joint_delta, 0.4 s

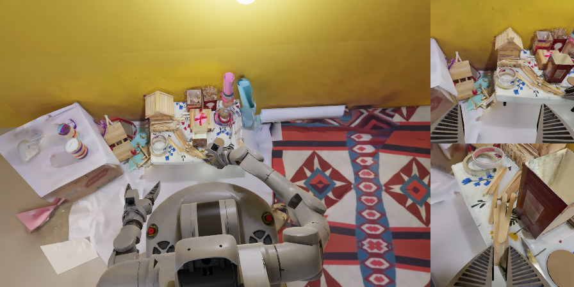R joints -31 -32 -47 -91 16 -45 23, 497 -11 20, 31 48 -82, 84 -55 0, 21. L joints 108 0 -10 -159 -5 51 -7, 338 261 218, 76 -3 -65, -2 -100 1, 119. Camera 33 -26 1411, 36 -2 -93, -10 -99 -1

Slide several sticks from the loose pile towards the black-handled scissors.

R500500500500500500500514
